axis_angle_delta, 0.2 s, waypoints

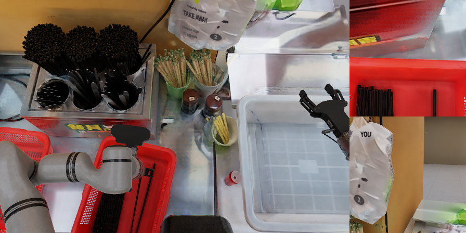R 424 -338 338, 93 22 -29, 23 -97 1, 66. L 252 141 129, 11 -2 -99, -22 -98 -1, 5. Camera 122 37 975, 35 0 -94, 0 -100 0

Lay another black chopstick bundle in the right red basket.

left position: 2.3 -0.7 -7.1; rotation: -0.32 -0.95 0.01 4.5; gripper: 0.0
